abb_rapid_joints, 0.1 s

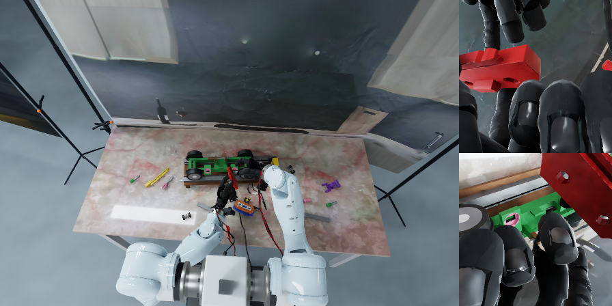R joints -74 -77 79 -112 -43 28 65, 449 -29 275, -16 92 -35, -82 7 56, 62, tips -51 -103 199, -24 -180 198, -7 -127 125, 12 -123 117, 18 -112 91. L joints 95 -78 -49 -93 -32 -26 20, 425 -16 244, 49 -38 78, 82 -8 -56, 45, tips -19 118 214, 2 164 205, 4 121 123, 13 120 110, 29 119 94. Camera -91 -23 1274, 54 3 -84, 5 -100 0
T_ROB_R: MoveAbsJ [-73.9,-77.1,79.4,-112.5,-43.4,28.5,65.3], vmax, fine, tool0;
T_ROB_R: g_MoveTo 62.0;
T_ROB_R: Set_thumb [-51.4,-103.1,199.2];
T_ROB_R: Set_index [-24.4,-179.9,197.7];
T_ROB_R: Set_middle [-6.5,-127.1,124.5];
T_ROB_R: Set_ring [12.3,-123.0,116.7];
T_ROB_R: Set_little [18.3,-112.1,91.2];
T_ROB_L: MoveAbsJ [95.2,-77.8,-49.3,-93.1,-31.9,-25.8,20.5], vmax, fine, tool0;
T_ROB_L: g_MoveTo 45.0;
T_ROB_L: Set_thumb [-18.7,117.6,214.4];
T_ROB_L: Set_index [1.8,163.8,205.0];
T_ROB_L: Set_middle [4.2,120.8,123.3];
T_ROB_L: Set_ring [12.6,119.8,109.9];
T_ROB_L: Set_little [28.5,118.7,94.3];

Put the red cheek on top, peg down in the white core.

T_ROB_R: MoveAbsJ [-74.1,-77.9,77.9,-112.3,-44.1,29.1,64.8], vmax, fine, tool0;
T_ROB_R: g_MoveTo 64.2;
T_ROB_R: Set_thumb [-50.9,-103.6,199.4];
T_ROB_R: Set_index [-23.9,-179.4,197.6];
T_ROB_L: g_MoveTo 0.0;
T_ROB_L: Set_thumb [-18.9,117.8,214.3];
T_ROB_L: Set_little [28.4,118.7,94.2];
